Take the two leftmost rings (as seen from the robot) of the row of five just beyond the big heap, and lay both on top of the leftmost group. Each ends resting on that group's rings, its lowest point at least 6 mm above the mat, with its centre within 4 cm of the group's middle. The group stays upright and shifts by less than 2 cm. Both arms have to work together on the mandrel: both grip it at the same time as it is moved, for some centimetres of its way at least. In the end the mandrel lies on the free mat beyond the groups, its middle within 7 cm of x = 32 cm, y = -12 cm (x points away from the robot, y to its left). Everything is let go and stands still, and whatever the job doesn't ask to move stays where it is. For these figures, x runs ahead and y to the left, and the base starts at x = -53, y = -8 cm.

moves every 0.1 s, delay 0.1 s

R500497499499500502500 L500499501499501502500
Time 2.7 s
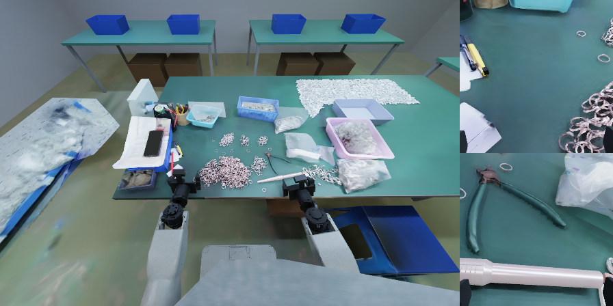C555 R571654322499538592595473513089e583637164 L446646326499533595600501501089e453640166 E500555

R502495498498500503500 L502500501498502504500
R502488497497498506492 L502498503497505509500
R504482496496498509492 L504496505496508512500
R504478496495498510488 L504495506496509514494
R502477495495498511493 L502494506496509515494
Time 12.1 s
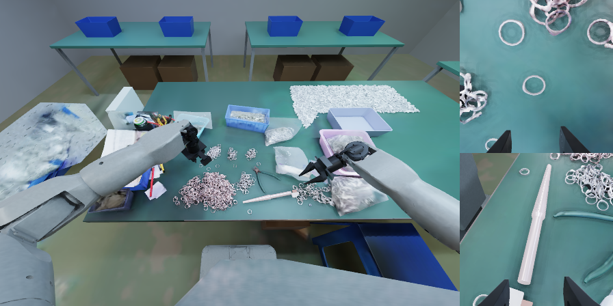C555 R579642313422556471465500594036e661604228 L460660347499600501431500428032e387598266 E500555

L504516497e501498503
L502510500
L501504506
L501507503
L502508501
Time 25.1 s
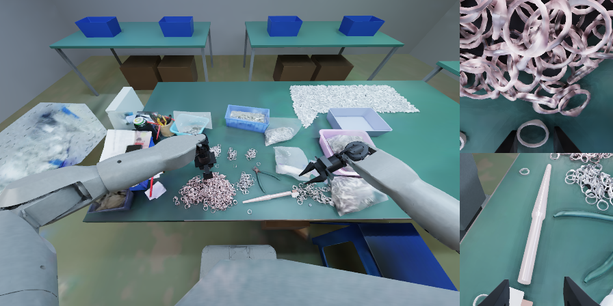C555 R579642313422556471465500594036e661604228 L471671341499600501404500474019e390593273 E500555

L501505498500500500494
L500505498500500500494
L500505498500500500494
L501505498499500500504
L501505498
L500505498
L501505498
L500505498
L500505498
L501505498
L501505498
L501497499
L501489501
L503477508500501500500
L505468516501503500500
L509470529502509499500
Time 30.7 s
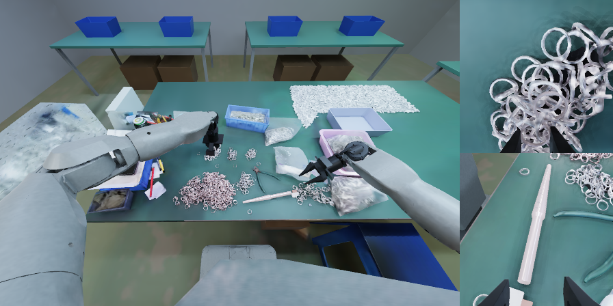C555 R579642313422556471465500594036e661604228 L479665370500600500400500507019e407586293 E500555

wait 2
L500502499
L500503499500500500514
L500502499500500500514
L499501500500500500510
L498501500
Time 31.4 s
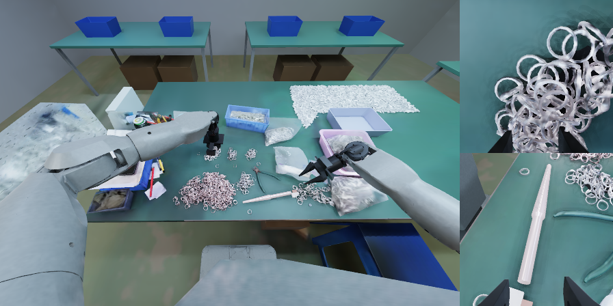C555 R579642313422556471465500594036e661604228 L480665370500600500400500507031e408586293 E500555

hold
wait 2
R500501499 L501493498
R499502499 L502486497
R496503498501500499500 L507480491500496499500
R494504498501501498500e505491501 L507475489500492499500
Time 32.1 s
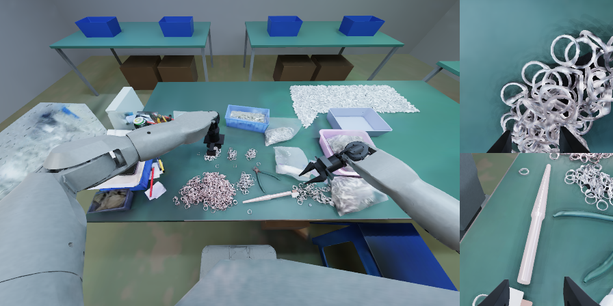C555 R579643314422556472466499594036e661603228 L482663368500600499400500505031e407585293 E500555

R493505496e506490501 L510482483499487499500
R495503496500501498500 L512490481500484498500
R494500500501502498500 L514496478499483498500
R493502497501501498500 L514499475498482498500
R493504496501501498500 L514501475498482498500
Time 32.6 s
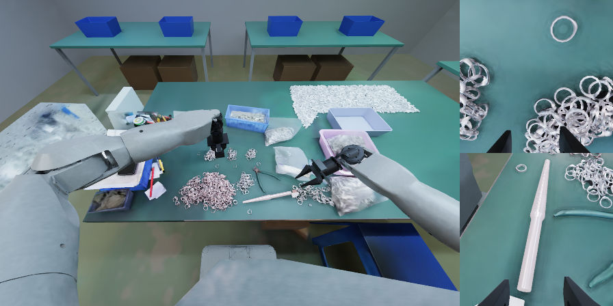C555 R575645312423559474468500595036e662602228 L488657359502600499403502476031e404584291 E500555

R493504496 L514500474498483498500
R493505495500501498500 L514499475498483499500
R492505496500502498500 L514499476499482498500
R491506494 L515499476499482498500
R492506494500501499500 L513500474498482498500
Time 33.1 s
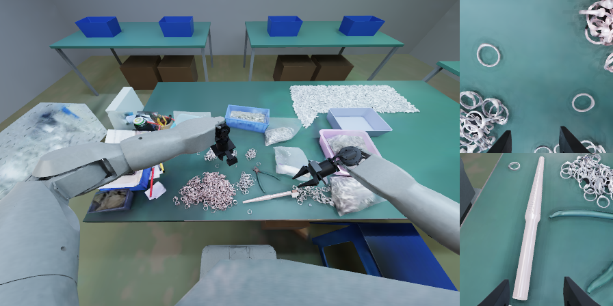C555 R573647311424561477471500596036e662602227 L495657348505600498414504449031e403588289 E500555

R493506495500502498500 L514500475498483498500
R492505495 L514499475498483498500
R492505495500501498500 L514499475498482498500
R492505496 L514499475498482498500
R491505494501501499500 L514500475498483498500
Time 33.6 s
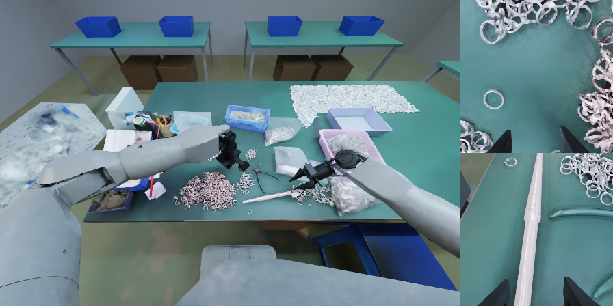C555 R570649310426564480474500597036e662602226 L502656336509600498436504424031e402592286 E500555

R491506495501502499500 L515500475498483498500
R491506494500501498500 L515499475499482498500
R492505494 L516499475499482498500
R491504496500501499500 L517499474498483498500
R491504497501502499500 L516500475498483498500e510535482
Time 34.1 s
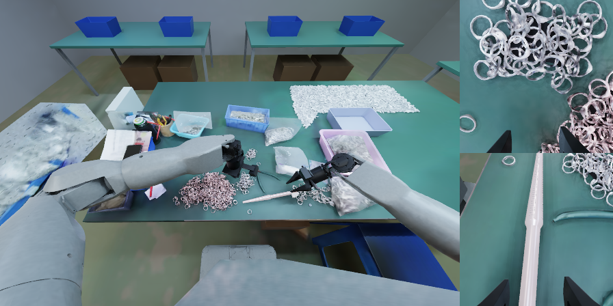C555 R566652308427566483477500597036e661603225 L509656324512599500468504405031e404600281 E500555

R492506495 L518499474498483497500e537594441
R492507494500500499500 L519502470498480497500e558611413
R494508496 L521506462497477494500e567610390
R495501497 L518505464496476497500e564590394
R498499499 L519509461497471493500e575591372
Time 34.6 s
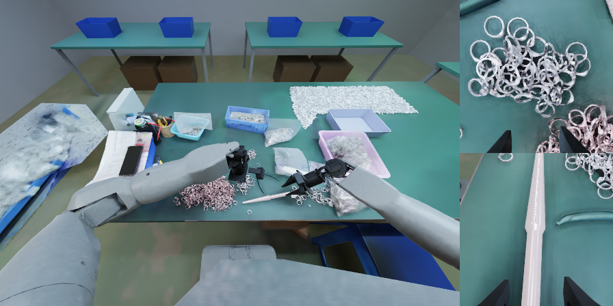C556 R559659306428567484478500598036e655606223 L510655320514599502475505403031e404613276 E500555

R498496500 L513516464496472495500e571577378
R498494500 L509523465494472499500e567566385
R496497498 L510531459494468497500e580567365
R497497499 L507534462493470499500e576554375
R497499498 L509538456492466499500e590552358
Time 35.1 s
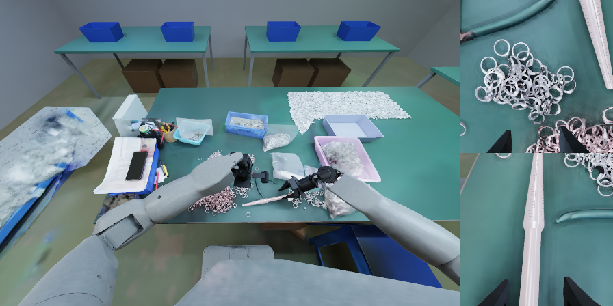C556 R561666301428567485479499598036e652606216 L517654311517598505484508402031e416625257 E500555

R497496499 L507541459492469500500e582550371
R497496499 L507549456492470500500e581551373
R497497499e497500498 L507554454492472500500e579550378
R498501499 L508554453492474500500e574546386
R497503497 L508548455492477500500e568537397
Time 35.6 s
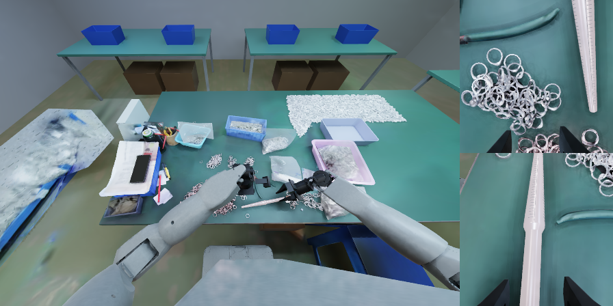C555 R560680304428567485479499598036e649614220 L521670309518598507502506400031e431645238 E500555

R498502498 L507539460493481500500e559529412
L506533465494485500500e547521429
R499501499 L506526470495489500500e540515443
R499502499 L506520477496494500500e535510455
R498502499 L508512484497498499500e530506468
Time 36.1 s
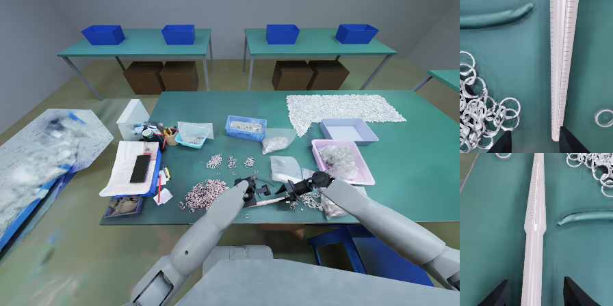C555 R560680304427567485479499598036e648615219 L522681299516599505519502402031e446652216 E500555

R498502499 L508507490
R499502499 L503502498
Le509503495
Le507502496
hold
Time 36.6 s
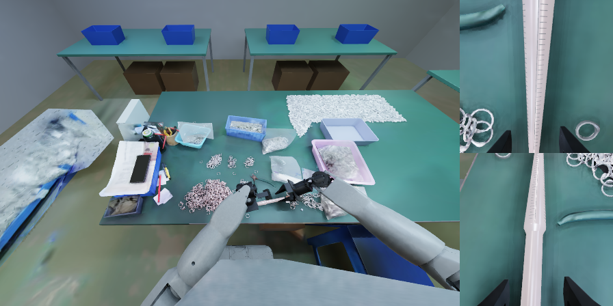C555 R559680304428567485479499598036e648615219 L523683297517599504520500402031e452653209 E500555

L503499498
L502499499
hold
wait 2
R502506500499502500500 L503507499500501500500
R505512499499504500500 L505513499500503500500
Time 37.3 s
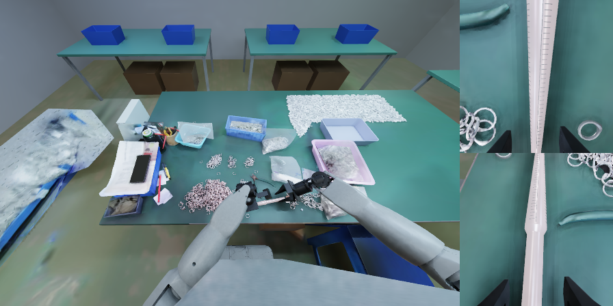C555 R559681303427567485479500598036e648616219 L524683297517598504520501402031e455653208 E500555

R504510498 L504511498e525500483
R501505497e500501497 L501505498e516500489
R501505500 L505505497
R501507501 L504508498
R502509501500501500500 L497510503501500502500
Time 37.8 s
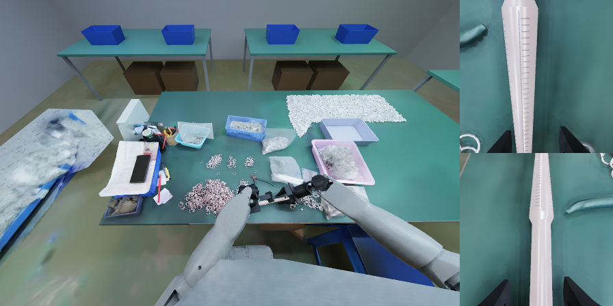C555 R561686302427567486482501598036e647616217 L527687296518598503516500401031e459653204 E500555

R501507502 L498509502
R501506501500502501500 L499507501
R501506501 L499508501
R500508499 L499508501
R500506500 L498507500
